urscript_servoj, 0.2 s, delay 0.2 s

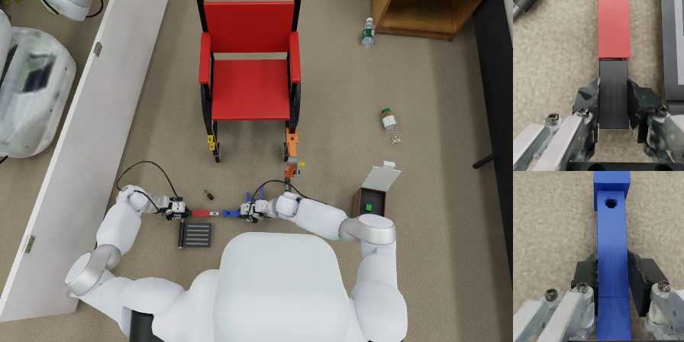R joints -17 73 -65 58 23 -1 -23, 374 113 19, 4 66 -75, 100 3 8, 22. L joints 43 -45 7 -55 9 -21 56, 365 326 18, 6 -51 -86, -100 -4 -5, 22. Camera 45 21 1440, 35 2 -94, 6 -100 0
servoj([-0.3051, 1.2673, -1.1421, 1.0177, 0.4018, -0.0248, -0.3976]) # right
rq_move(200) # right
servoj([0.7575, -0.7905, 0.1247, -0.9640, 0.1521, -0.3627, 0.9828]) # left
rq_move(200) # left

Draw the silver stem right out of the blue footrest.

servoj([-0.3059, 1.2674, -1.1420, 1.0152, 0.3994, -0.0251, -0.3971]) # right
rq_move(149) # right
servoj([0.7564, -0.7907, 0.1221, -0.9658, 0.1495, -0.3690, 0.9813]) # left
rq_move(255) # left
